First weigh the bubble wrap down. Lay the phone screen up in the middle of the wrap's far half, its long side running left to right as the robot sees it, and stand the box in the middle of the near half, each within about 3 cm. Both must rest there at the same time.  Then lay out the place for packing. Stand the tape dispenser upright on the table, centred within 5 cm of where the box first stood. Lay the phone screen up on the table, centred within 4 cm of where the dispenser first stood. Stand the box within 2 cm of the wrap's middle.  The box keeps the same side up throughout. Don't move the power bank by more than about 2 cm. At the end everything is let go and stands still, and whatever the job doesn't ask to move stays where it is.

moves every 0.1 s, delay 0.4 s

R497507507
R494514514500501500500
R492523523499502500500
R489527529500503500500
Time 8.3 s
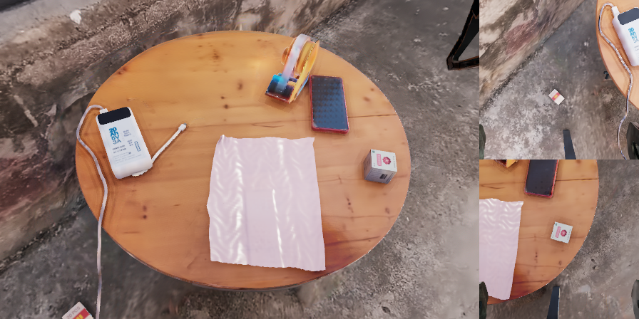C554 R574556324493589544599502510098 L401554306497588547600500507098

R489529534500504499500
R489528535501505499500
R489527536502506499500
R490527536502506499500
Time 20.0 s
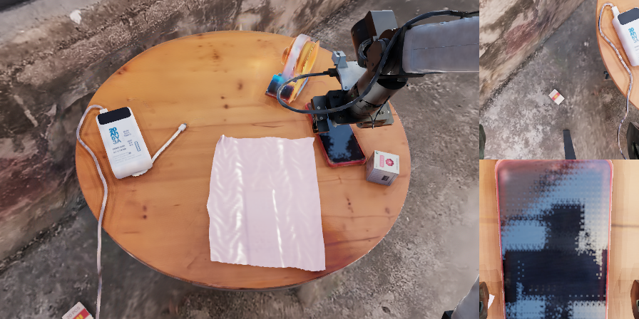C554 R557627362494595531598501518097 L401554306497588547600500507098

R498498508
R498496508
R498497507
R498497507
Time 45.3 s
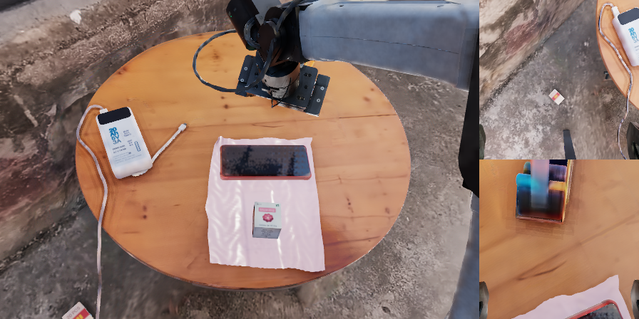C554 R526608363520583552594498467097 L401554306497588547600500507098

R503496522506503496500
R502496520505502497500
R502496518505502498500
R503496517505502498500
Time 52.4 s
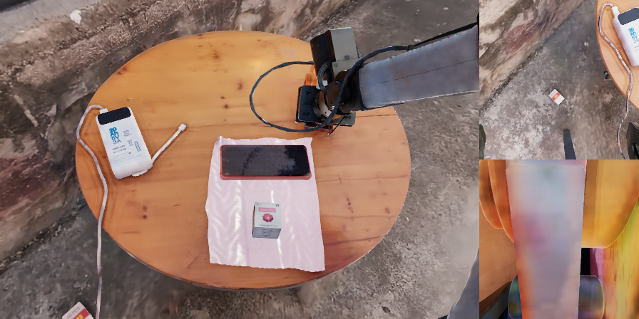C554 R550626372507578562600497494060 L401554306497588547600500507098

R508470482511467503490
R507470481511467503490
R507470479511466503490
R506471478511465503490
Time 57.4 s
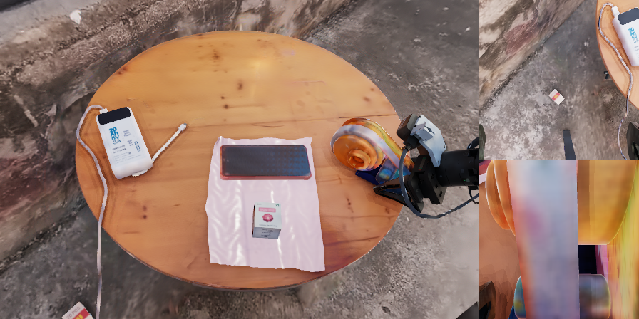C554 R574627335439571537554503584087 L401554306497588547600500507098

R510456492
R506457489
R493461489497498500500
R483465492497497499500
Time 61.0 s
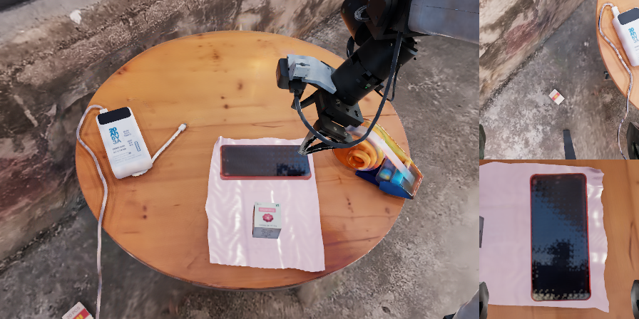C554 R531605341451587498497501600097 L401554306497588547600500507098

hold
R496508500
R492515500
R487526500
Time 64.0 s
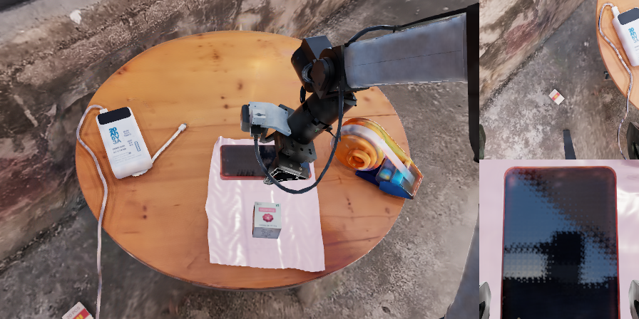C554 R520629341451587497495501600094 L401554306497588547600500507098

hold
hold
hold
R500500500500500500460
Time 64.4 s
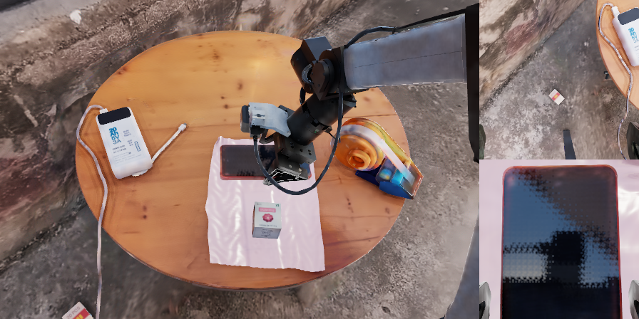C554 R519629341451587497496501600094 L401554306497588547600500507098

R500499500500500500460
R500499500500500500460
R500499499500500500460
R500499499500500500460
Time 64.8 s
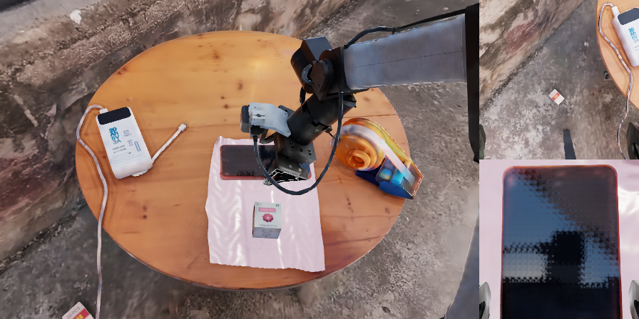C554 R519629341451587497496501600085 L401554306497588547600500507098

R500499500500500500460
R500489501
R500478503500501500490
R499470515500506500490
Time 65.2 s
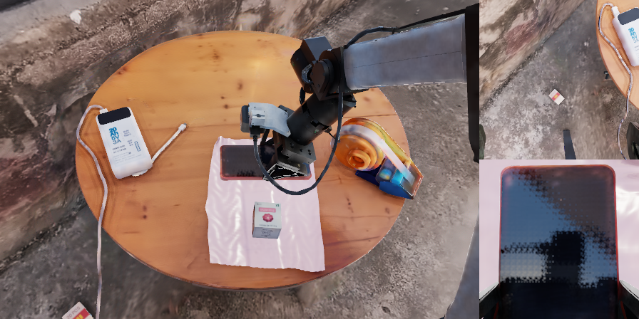C554 R519629341451587497496501600076 L401554306497588547600500507098

R497464529501511501490
R494466544503517502490
R494475551503521502490
R496488551501523501490
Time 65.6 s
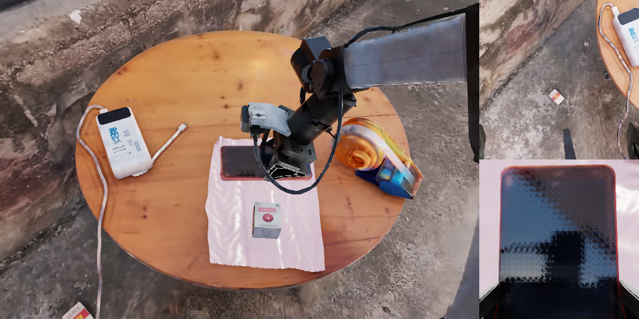C554 R520628340452588496496503600076 L401554306497588547600500507098

R498495551500524501490
R500494553501525501490
R502490556503525502490
R507487559505525502490
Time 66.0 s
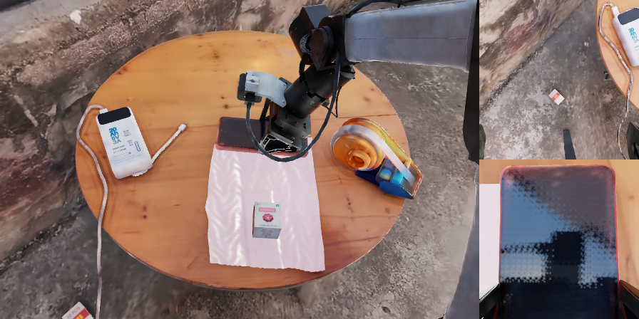C554 R517621351452588504510501599076 L401554306497588547600500507098

R512486561505525503490
R518486560505526502490
R523486558505526502490
R527487552505525502490
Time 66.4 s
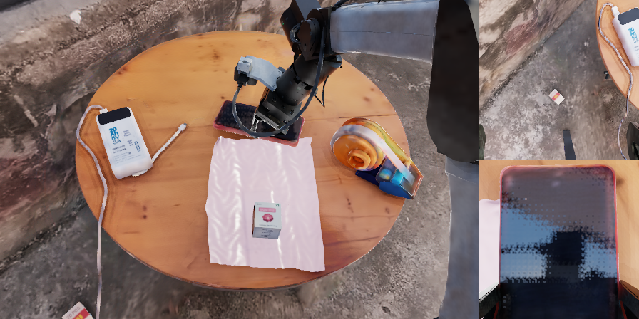C554 R517623362456589511532504595076 L401554306497588547600500507098

R530487550505525502490
R531488549505524501490
R530488549506524501490
R522487539506518501490
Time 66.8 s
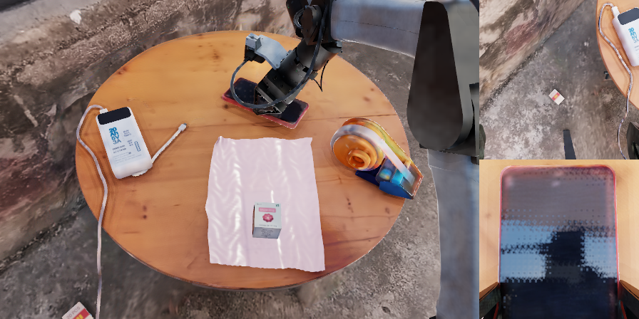C554 R521623377461589521553503585076 L401554306497588547600500507098

R520490533506514501490
R517493531506511501490
R516494531506510502490
R516493529507509501490
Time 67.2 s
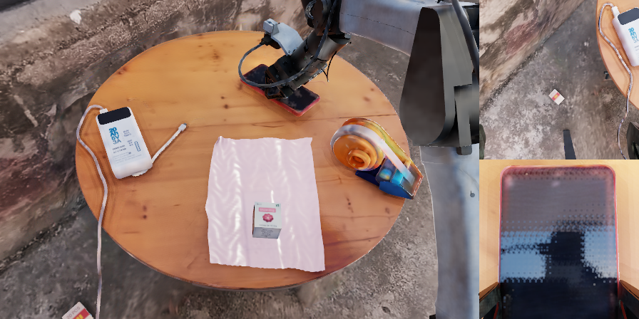C554 R529624388467590529571503570076 L401554306497588547600500507098

R513494525507507501490
R509492522507505501490
R507494521507503501490
R507497520507503501490
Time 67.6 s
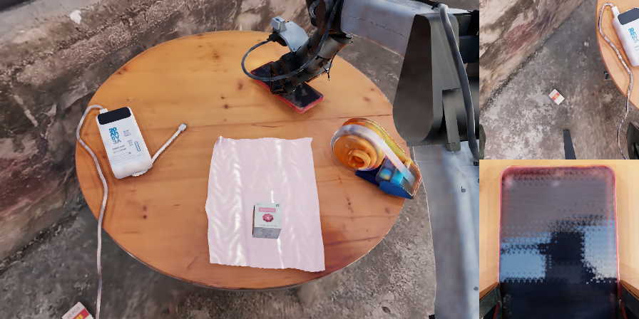C554 R533627393471590532578503563076 L401554306497588547600500507098

R507497518507502501490
R507500517506502501490
R507503515506502501490
R507502514505502501490
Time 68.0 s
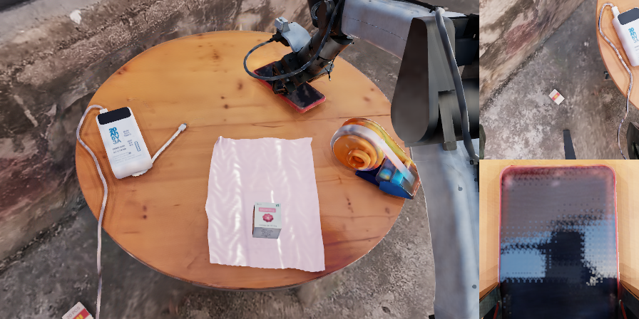C554 R534628395472590533580503560076 L401554306497588547600500507098

R507502512505502501490
R507501511504502500490
R507501510504502500490
R507500509503502500490
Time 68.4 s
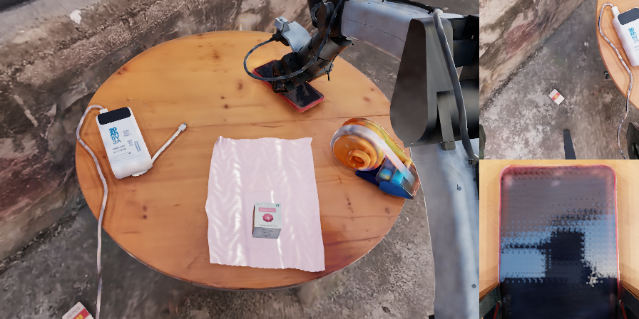C554 R534629396471589535580502560076 L401554306497588547600500507098

R507500509503502500490
R507500508503502500490
R506500507
R504499505
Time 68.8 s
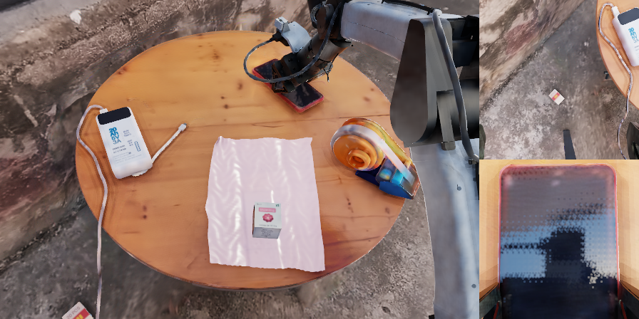C554 R534629397471589536580501560076 L401554306497588547600500507098

R501499503
R499498501
R499498501
R499499501
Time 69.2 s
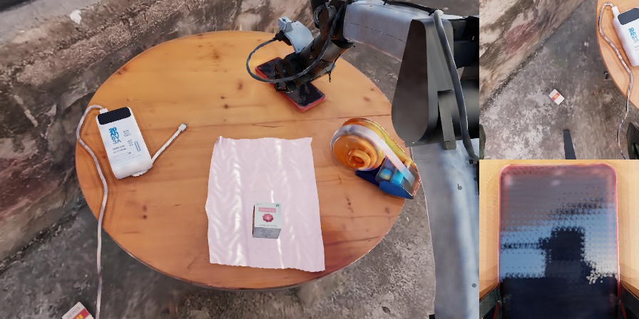C554 R536630399472588538581501559076 L401554306497588547600500507098

R499498501
R499498501
R499499501
R499499501
R499499501
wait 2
R500499501500500500523
R500499501500500500523
R500499501500500500521
R499500498
R500501496
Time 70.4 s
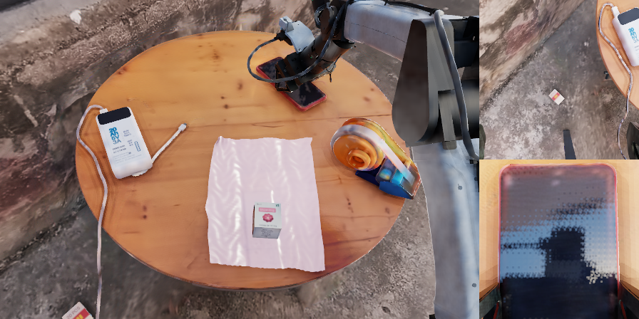C554 R536630399472588538581500559076 L401554306497588547600500507098

R500501496
R500490495
R499479494
R497471484499497500500
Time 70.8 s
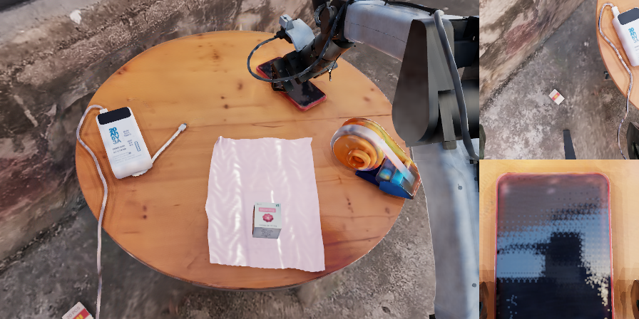C554 R536629400472587540581499558097 L401554306497588547600500507098

R495465475499495500500
R494465463499491500500
R491463459501488500500
R487469456502485500500
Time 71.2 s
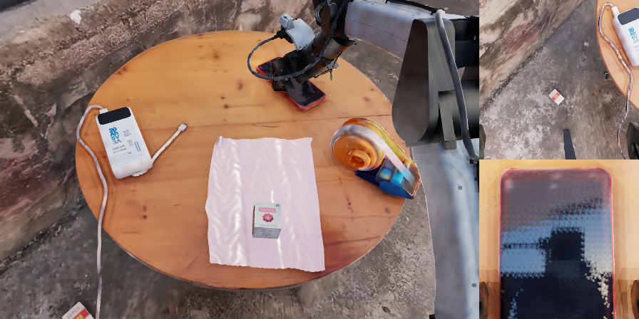C554 R537628399472588538581500558097 L401554306497588547600500507098

R484476455502484501500
R482480456502483501500
R483481457502483501500
R484480458503483501500
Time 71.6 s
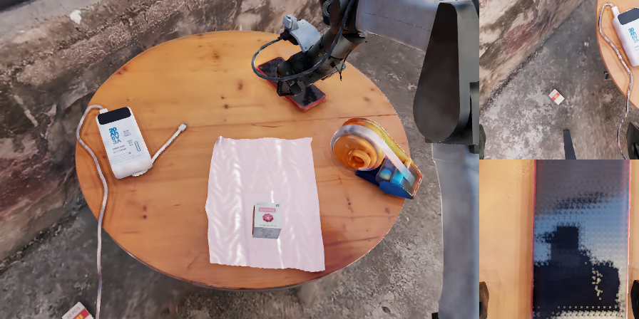C554 R538623388472590533578501562097 L401554306497588547600500507098

R485479457503484501500
R485480456503484501500
R485481456503483501500
R485483456502483501500
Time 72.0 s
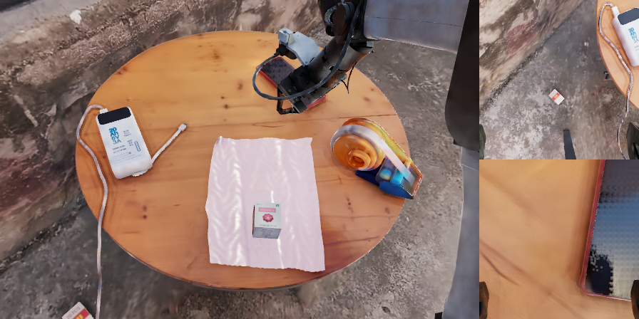C554 R535621374470592526569502572097 L401554306497588547600500507098

R486485455501483501500
R486486453501484501500
R487487450500484501500
R487487449500484500500
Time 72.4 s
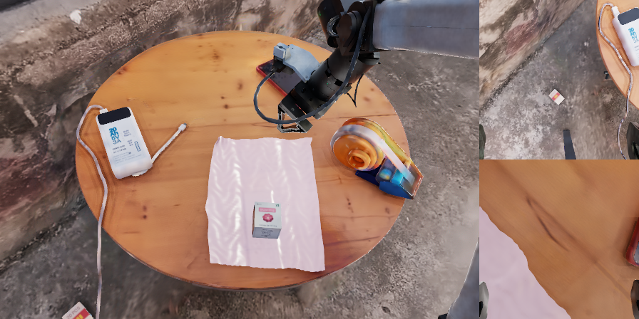C554 R533618360468592522558501581097 L401554306497588547600500507098

R488487449500484500500
R489489449499484500500
R490490448498484500500
R491491448498484500500
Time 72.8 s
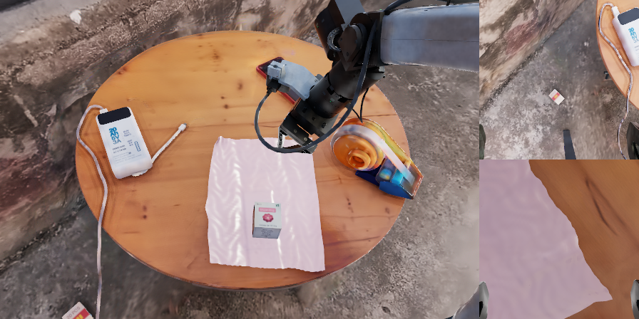C554 R531616347467593517547500588097 L401554306497588547600500507098

R491492446498484500500
R491492448498485500500
R493493453498487500500
R494494460498489500500
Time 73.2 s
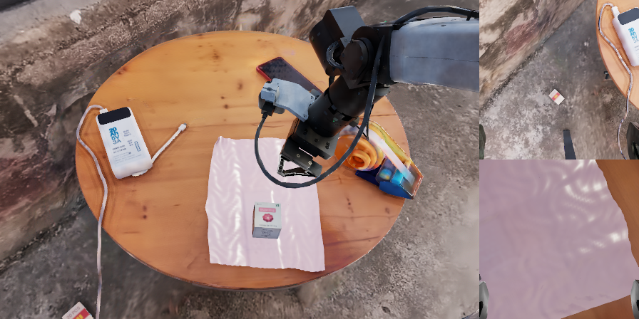C554 R528613334466593513534499594097 L401554306497588547600500507098

R497496465498490499500
R498497469498491499500
R499498473498492499500
R500498476498493499500
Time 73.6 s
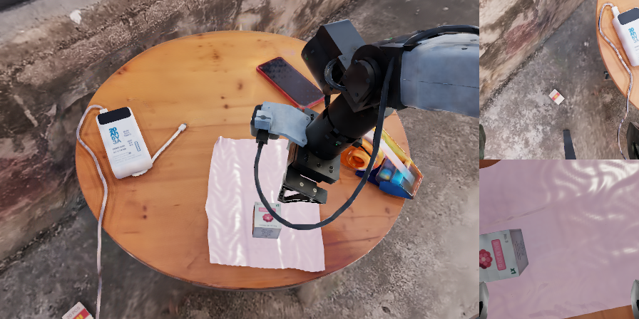C554 R525611321466594508521499598097 L401554306497588547600500507098

R500498479498493499500
R501498480498494499500
R501498480498494499500
R501498479498494499500
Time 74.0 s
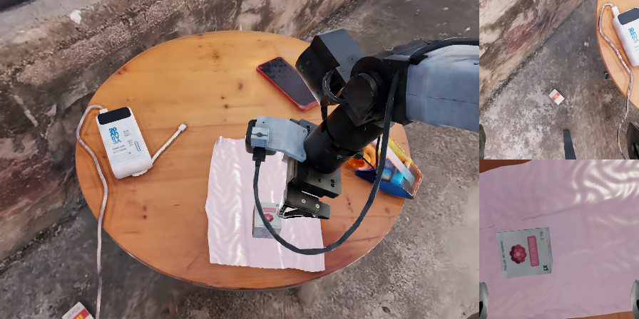C554 R524611315466594505513499599097 L401554306497588547600500507098

R501498481498494499500
R502499484499496499500
R503499487499497500500
R503499488
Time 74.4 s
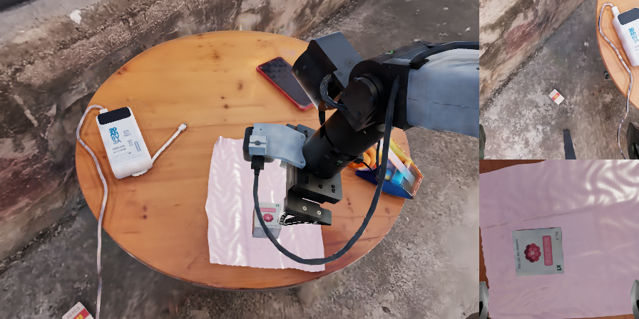C554 R524610312467594504509500600097 L401554306497588547600500507098

R503499490
R503499490
R502499491
R501499494
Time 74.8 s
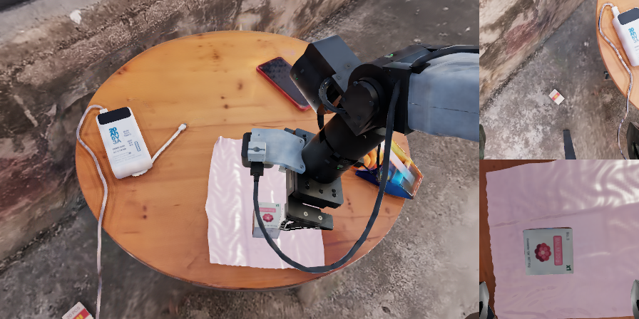C554 R523610310467594502507500600097 L401554306497588547600500507098

R499500496
R499501498
R499500498
hold
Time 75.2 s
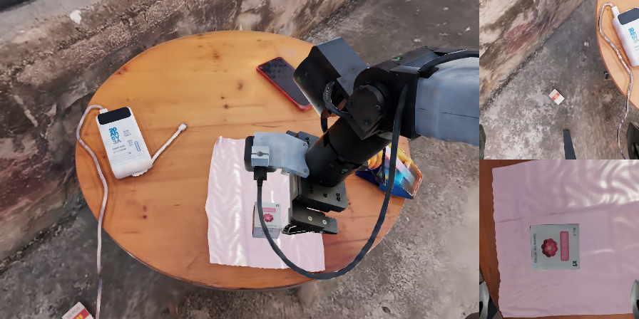C554 R524610309467594502506500600097 L401554306497588547600500507098

hold
hold
hold
R498508501500500500474
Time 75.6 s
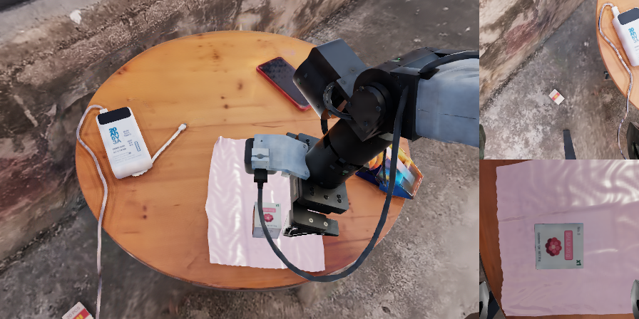C554 R524610308467594501505500600097 L401554306497588547600500507098

R496515501500500500474
R492526502500500500486
R490530504
R490526506
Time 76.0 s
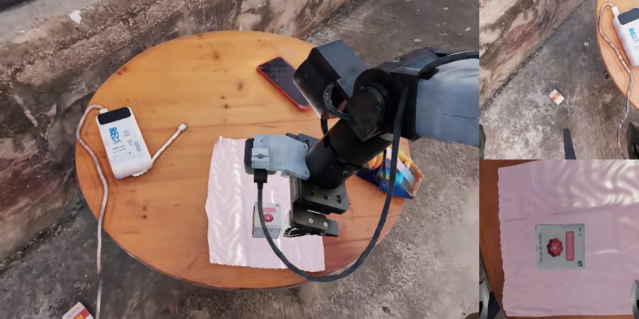C554 R524610308467594501505501600097 L401554306497588547600500507098

R491521508
R490517510
R491518508
R493517506
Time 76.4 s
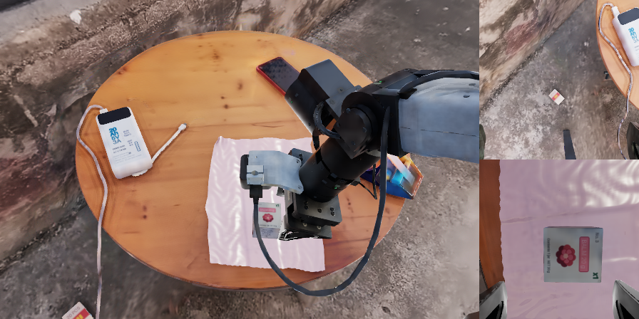C554 R523617305468595498502503600072 L401554306497588547600500507098

R495515506
R495513507
R496513506
R497511505
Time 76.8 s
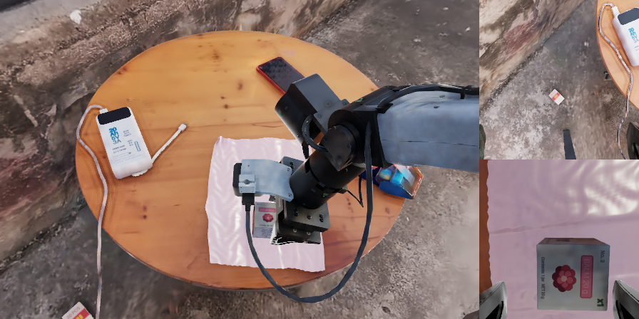C554 R521622306467594499502502600072 L401554306497588547600500507098

R497511504
R497511504
R498510504
R500509504
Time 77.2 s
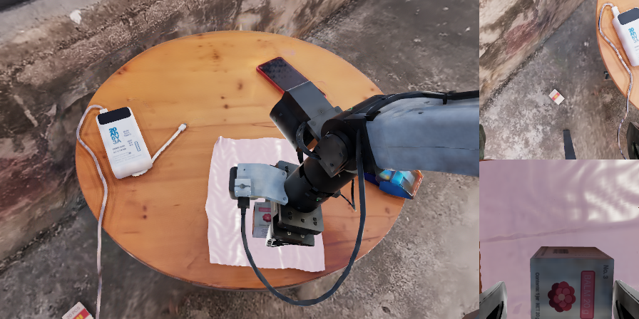C554 R520624307466594500502501600072 L401554306497588547600500507098

R500507504
R501506503
R501506503
R501506503
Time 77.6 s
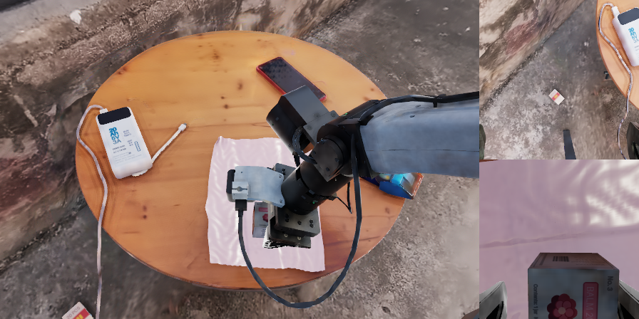C554 R519626307466594500502501600072 L401554306497588547600500507098

R501505503
R501503503
R501501503
R501500502
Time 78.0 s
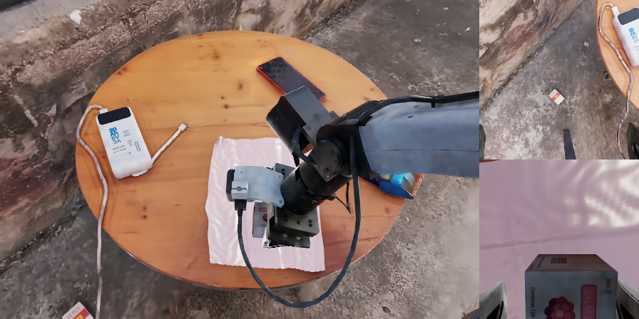C554 R519626307466594500503501600072 L401554306497588547600500507098

hold
hold
hold
hold
